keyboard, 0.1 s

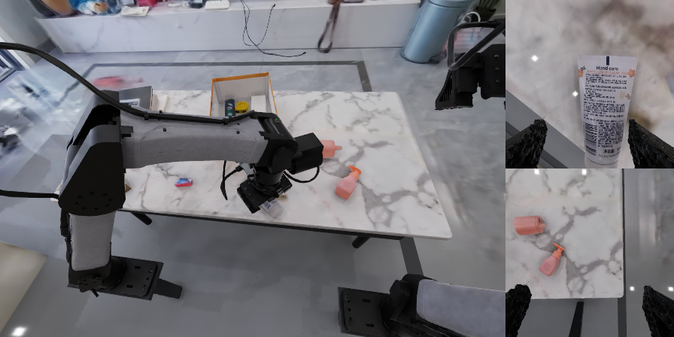R 326 245 277, 8 89 45, 99 -1 -16, 94. L -18 510 265, -14 98 12, 82 5 58, 70. Camera 552, -7 81 58, 100 8 0

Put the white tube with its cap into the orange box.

L> f2
